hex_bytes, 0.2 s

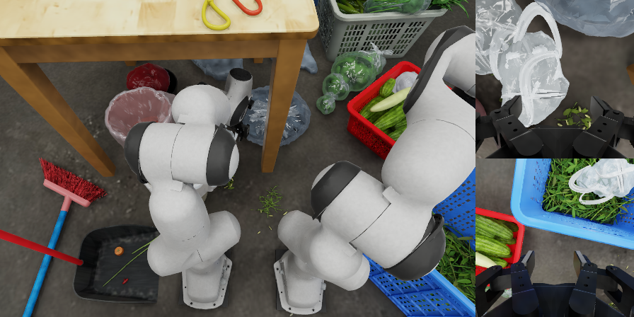R 566 682 482, 0 100 0, -60 0 -80, 49. L -36 993 655, -13 99 -2, 89 11 -45, 85. Camera 1146, 0 88 48, 100 0 0

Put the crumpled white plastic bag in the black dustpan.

8008008008008008006B18217FD8777EF7DD80E009
